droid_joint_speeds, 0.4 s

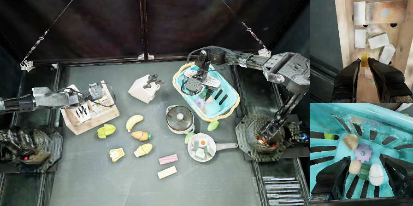R joints -50 9 25 19 73 -110, 184 -223 66, -39 6 -92, 57 80 -19, 58. L joints 27 -16 53 22 43 -14, 162 274 62, 31 -5 -95, -86 -43 -26, 11. Camera -252 -10 973, 42 -2 -91, -5 -100 0

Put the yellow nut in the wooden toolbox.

[-0.01, -0.01, 0.02, 0.00, 0.00, 0.00, 0.01, -0.01, 0.07, 0.05, 0.05, -0.10, -0.08, 1.00]
